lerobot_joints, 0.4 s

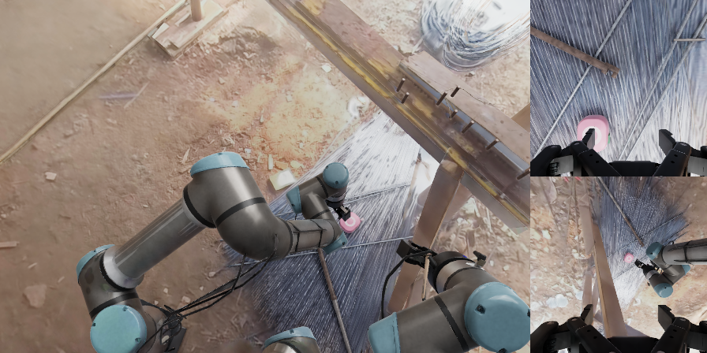R joints 44 -126 111 -94 -69 -41, 378 -309 704, 46 4 -89, 0 100 4, 88. L joints 49 -33 88 -151 -93 -13, 610 -122 115, 4 -10 -99, 46 88 -8, 87. Camera 108 -68 1488, 35 14 -92, 38 -93 0
{"right_j1.pos": 44.5, "right_j2.pos": -125.6, "right_j3.pos": 110.7, "right_j4.pos": -94.0, "right_j5.pos": -69.2, "right_j6.pos": -41.2, "right_grip.pos": 100, "left_j1.pos": 49.0, "left_j2.pos": -32.9, "left_j3.pos": 87.9, "left_j4.pos": -150.6, "left_j5.pos": -93.2, "left_j6.pos": -13.2, "left_grip.pos": 99}

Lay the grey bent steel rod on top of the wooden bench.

{"right_j1.pos": 44.5, "right_j2.pos": -125.6, "right_j3.pos": 110.7, "right_j4.pos": -94.0, "right_j5.pos": -69.2, "right_j6.pos": -41.2, "right_grip.pos": 100, "left_j1.pos": 59.1, "left_j2.pos": -38.7, "left_j3.pos": 104.2, "left_j4.pos": -163.6, "left_j5.pos": -93.3, "left_j6.pos": -3.0, "left_grip.pos": 57}
